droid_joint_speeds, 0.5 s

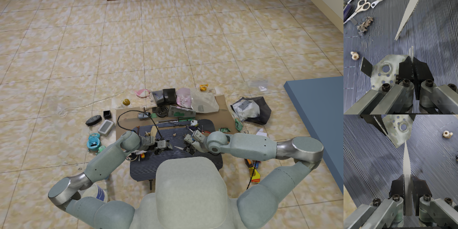R joints 26 32 -78 123 90 -40 13, 411 -58 116, 31 46 -84, 82 -57 -1, 9. L joints 17 -36 31 -107 -19 26 50, 429 33 94, 13 -65 -75, -98 4 -20, 2. Camera -86 37 1217, 56 -3 -83, -9 -100 -3

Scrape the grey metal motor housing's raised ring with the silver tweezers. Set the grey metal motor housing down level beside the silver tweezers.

[0.22, 0.13, -0.26, -0.07, 0.06, 0.13, -0.05, 1.00, -0.01, 0.00, 0.01, -0.01, 0.01, 0.00, 0.01, 1.00]
